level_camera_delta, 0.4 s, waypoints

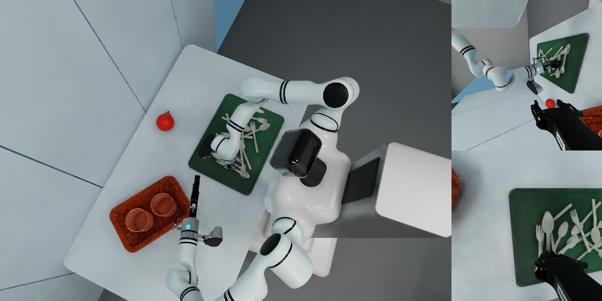R 30 1261 317, 12 99 6, 51 -11 85, 9. L -109 1053 189, 5 29 95, -20 94 -28, 62. Camera 1312, 0 96 29, 100 0 0

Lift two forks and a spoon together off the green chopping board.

R492512491503498506491 L500500500500500500500
